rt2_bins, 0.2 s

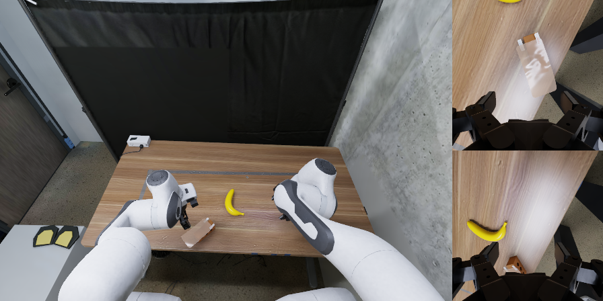R 363 -216 271, 9 24 -97, -95 -26 -15, 74. L 354 176 210, 8 -13 -99, -92 -39 -2, 85. Camera -75 18 1103, 67 -2 -74, -1 -100 2

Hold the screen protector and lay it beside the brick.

0 135 135 125 137 120 141 33 130 117 111 124 126 144 0
